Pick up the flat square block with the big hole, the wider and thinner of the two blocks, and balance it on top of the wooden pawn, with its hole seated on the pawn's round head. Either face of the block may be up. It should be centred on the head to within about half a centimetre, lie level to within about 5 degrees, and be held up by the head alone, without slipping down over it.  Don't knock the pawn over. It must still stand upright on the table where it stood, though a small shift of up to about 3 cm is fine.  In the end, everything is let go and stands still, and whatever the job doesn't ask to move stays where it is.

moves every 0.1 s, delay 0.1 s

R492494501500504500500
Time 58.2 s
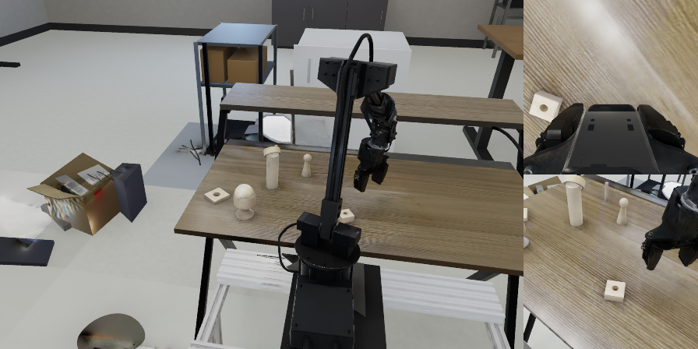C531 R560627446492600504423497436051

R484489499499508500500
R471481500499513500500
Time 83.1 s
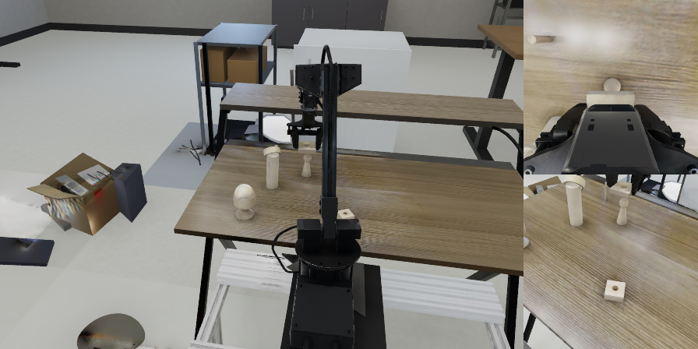C531 R528619478501600502400501507043

R502499499
R502499499
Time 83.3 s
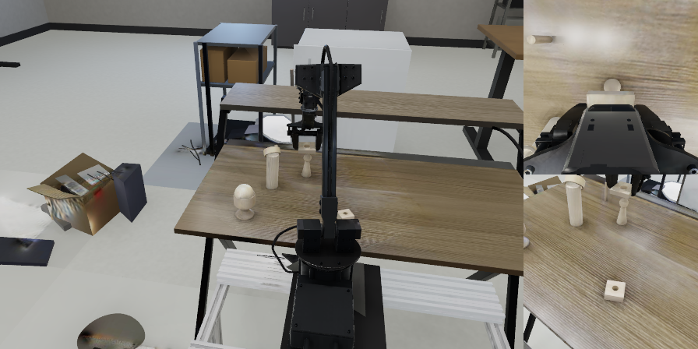C531 R528619478501600502400501507043

R502498499
R502498499
R502498500
R502498499
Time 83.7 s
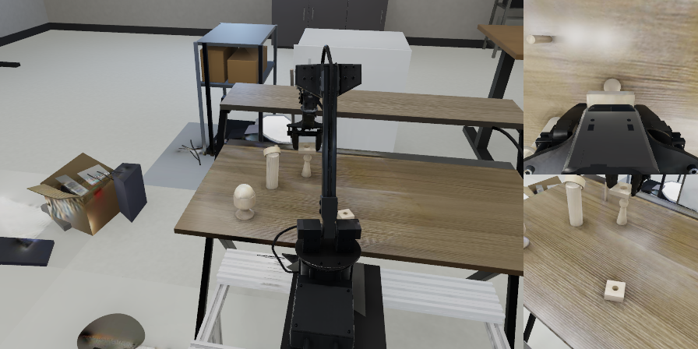C531 R528619478501600502400501507043

R502498499
R502498500
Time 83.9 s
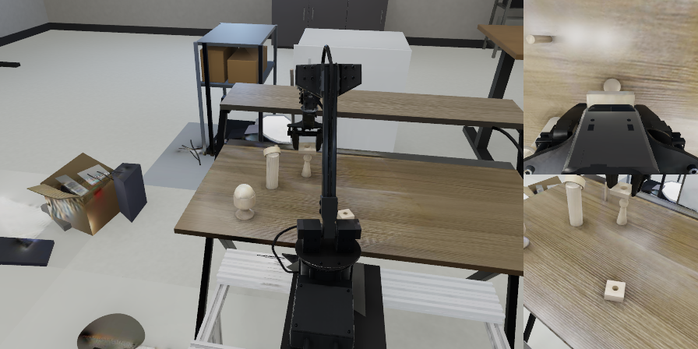C531 R528619478501600502400501507043

R502498500
R501498499
R502498499
R502498500
R502498500
R501498499
R501498499
R502498500
R502498500
R502499499
R501498499
R501498500
R502498500
R501498500
R502498499
R502498500
R501498500
R502500500
R503503499
R502505499
R502506499
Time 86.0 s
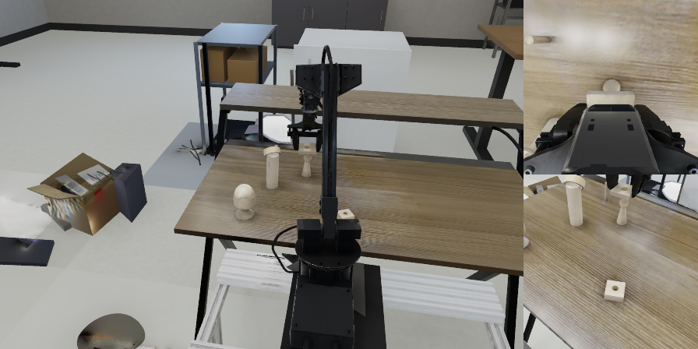C531 R529620478501600502400501507043

R501505499
R501505499
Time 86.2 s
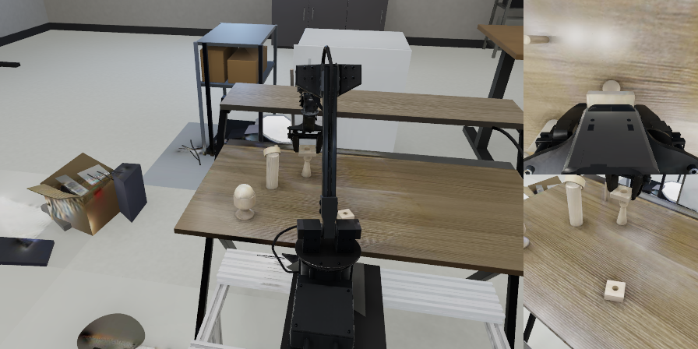C531 R529622478501600502400501507043

R501504499
R501503500
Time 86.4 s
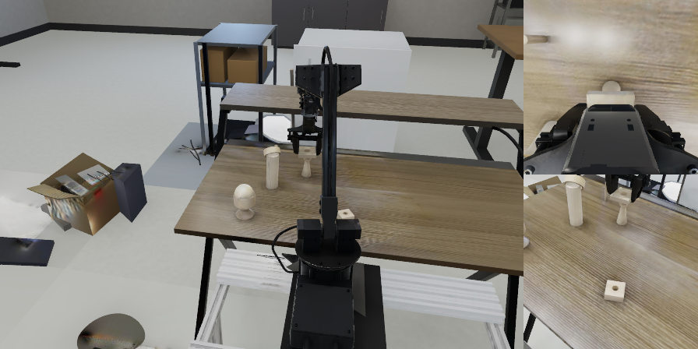C531 R529623478501600502400501507043

R501503499
R501502499
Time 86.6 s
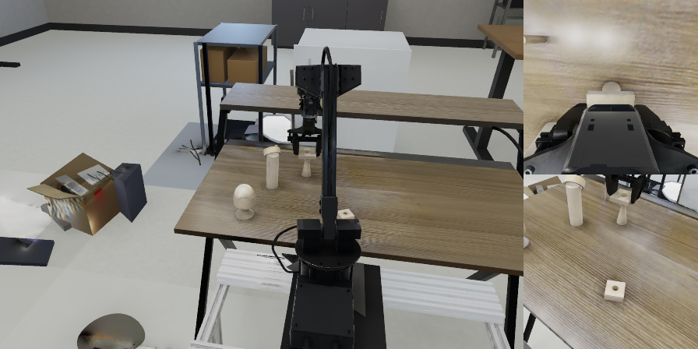C531 R529623478501600502400501507043

R501502499
R501502499
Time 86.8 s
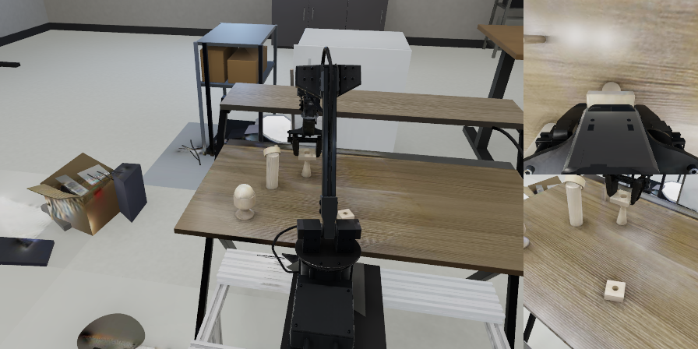C531 R529624478501600502400501507043

R501502499
R501503498
